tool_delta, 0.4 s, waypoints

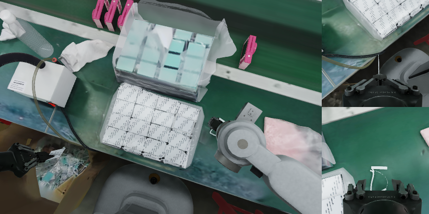R 206 718 88, 16 96 22, 82 0 -58, 58. L -345 661 -8, 39 92 9, 53 -15 -83, 1. Camera 755, -1 98 22, 100 1 0

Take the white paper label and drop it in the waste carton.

R497501504500499500499 L386445510514468527499
